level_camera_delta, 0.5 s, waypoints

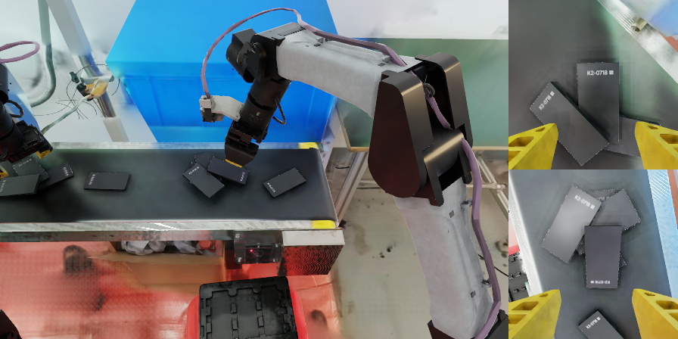R -21 483 437, -35 94 -6, 19 13 97, 59. L -473 519 424, -27 94 20, 68 4 73, 63. Camera 577, 2 78 62, 100 -3 0

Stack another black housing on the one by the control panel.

R493527506499502498499 L498507506504501500501
